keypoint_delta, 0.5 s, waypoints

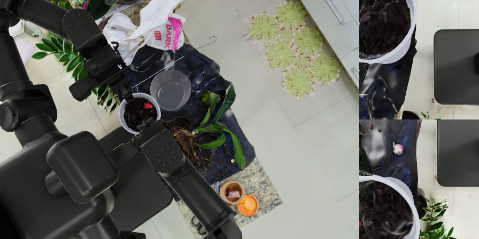R -100 1065 128, -12 98 18, -54 -22 81, 7. L -177 1063 244, 12 98 -18, -54 21 81, 7. Camera 1198, 0 99 15, 100 0 0

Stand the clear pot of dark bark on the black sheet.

R499512498497499503505502492 L498512499501499496494502507
